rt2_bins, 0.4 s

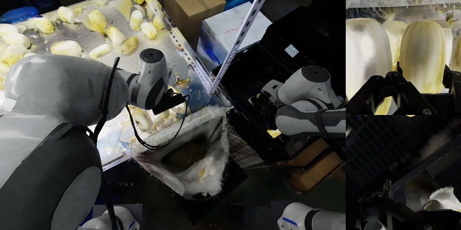R 426 -287 72, 0 -6 -100, -100 8 0, 88. L 489 194 81, -1 0 -100, -43 90 0, 53. Camera 132 140 830, 38 -1 -92, -2 -100 0

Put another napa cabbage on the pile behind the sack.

0 130 86 112 131 128 155 1 128 128 128 128 127 126 57
